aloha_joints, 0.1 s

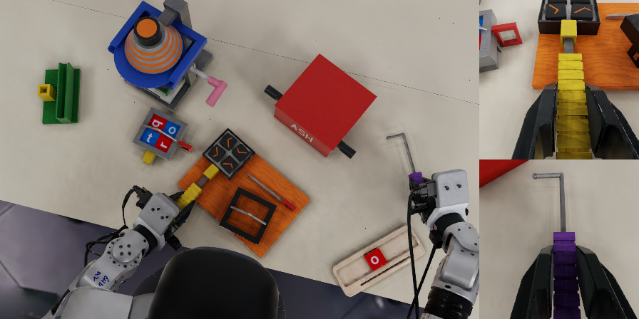R joints -19 -61 -2 20 37 28 42, 316 -306 37, 71 32 -63, 39 -92 -4, 18. L joints 19 29 -14 -43 -17 34 2, 200 96 22, 77 -41 -50, -48 -88 -1, 20. Camera 85 -28 911, 23 5 -97, 21 -98 0
[0.328, 0.507, -0.251, -0.752, -0.289, 0.588, 0.035, 0.24, -0.326, -1.068, -0.035, 0.352, 0.640, 0.497, 0.731, 0.22]

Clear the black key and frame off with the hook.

[0.328, 0.507, -0.251, -0.752, -0.289, 0.588, 0.035, 0.07, -0.346, -1.043, -0.011, 0.414, 0.610, 0.443, 0.743, 0.05]
